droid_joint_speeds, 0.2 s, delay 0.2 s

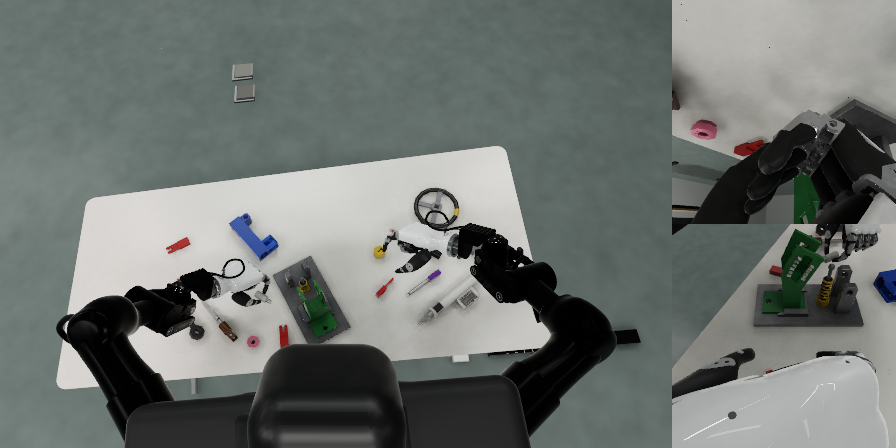R joints 60 -50 3 77 -70 12 26, 394 -172 170, -34 74 -58, 91 42 0, 53, tips -36 108 224, -28 177 203, -40 120 159, -60 125 150, -80 130 142. L joints -84 32 52 -81 65 23 -18, 361 163 45, -35 -47 -81, 82 -57 -2, 17, tips 36 128 221, 32 162 207, 41 123 159, 61 128 151, 82 135 145. Camera 22 -29 1224, 41 -1 -91, -6 -100 -2

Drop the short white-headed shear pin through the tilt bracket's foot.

[0.00, 0.00, 0.00, 0.00, 0.00, 0.00, 0.00, 0.40, 0.000, 0.000, 0.000, 0.000, 0.000, 0.000, 0.000, 0.000, 0.000, 0.000, 0.000, 0.000, 0.000, 0.000, 0.000, -0.79, 0.39, 0.05, -0.43, -0.09, -0.54, -0.06, 1.00, 0.000, 0.000, 0.000, 0.000, 0.000, 0.000, 0.000, 0.000, 0.000, 0.000, 0.000, 0.000, 0.000, 0.000, 0.000]
